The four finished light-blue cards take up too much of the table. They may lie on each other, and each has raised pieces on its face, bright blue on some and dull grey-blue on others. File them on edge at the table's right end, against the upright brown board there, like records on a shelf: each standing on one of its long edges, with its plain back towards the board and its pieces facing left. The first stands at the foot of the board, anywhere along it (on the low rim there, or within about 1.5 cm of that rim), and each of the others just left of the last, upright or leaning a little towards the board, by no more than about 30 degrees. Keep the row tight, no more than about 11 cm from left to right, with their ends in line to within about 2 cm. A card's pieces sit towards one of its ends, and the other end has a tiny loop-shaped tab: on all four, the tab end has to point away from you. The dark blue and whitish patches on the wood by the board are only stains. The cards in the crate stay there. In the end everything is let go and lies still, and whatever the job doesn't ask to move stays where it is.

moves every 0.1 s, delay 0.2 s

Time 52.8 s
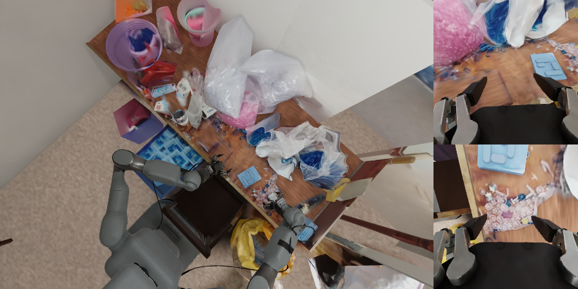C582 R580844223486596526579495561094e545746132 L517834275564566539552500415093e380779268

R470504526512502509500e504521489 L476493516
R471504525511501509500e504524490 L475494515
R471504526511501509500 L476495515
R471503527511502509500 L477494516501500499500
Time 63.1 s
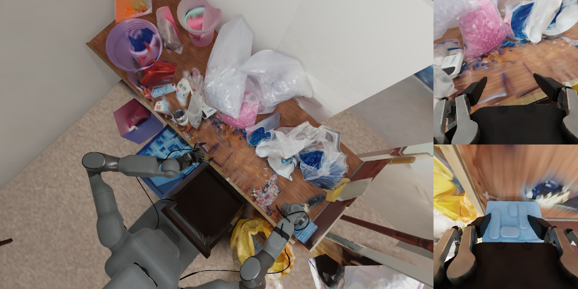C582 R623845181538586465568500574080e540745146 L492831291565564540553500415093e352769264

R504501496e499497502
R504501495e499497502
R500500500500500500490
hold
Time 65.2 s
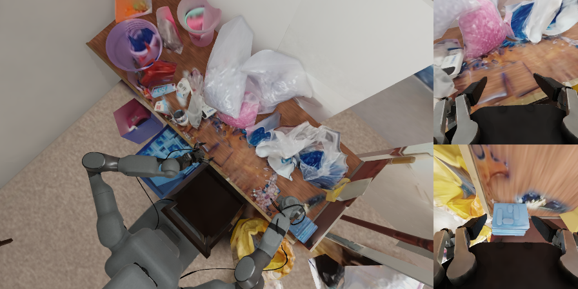C582 R613832192537587466568500574094e535734151 L492831291565564540553500415093e352769264

hold
hold
hold
hold
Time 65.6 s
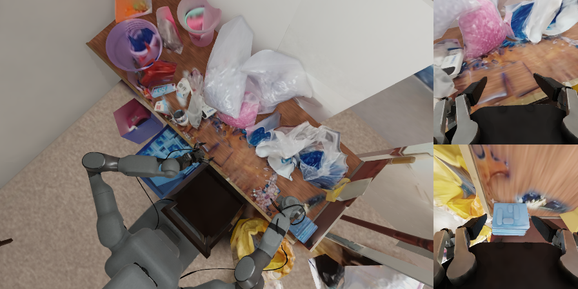C582 R613832192537587466568500574094e535734151 L492831291565564540553500415093e352769264

hold
hold
hold
hold
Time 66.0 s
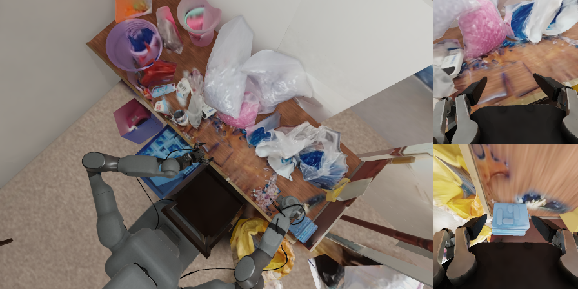C582 R613832192537587466568500574094e535734151 L492831291565564540553500415093e352769264

hold
hold
hold
hold
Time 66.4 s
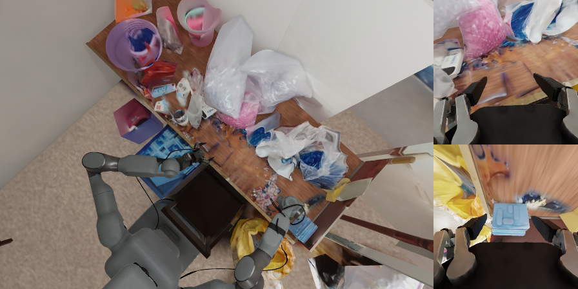C582 R613832192537587467567500574094e535734151 L492831291565564540553500415093e352769264

done
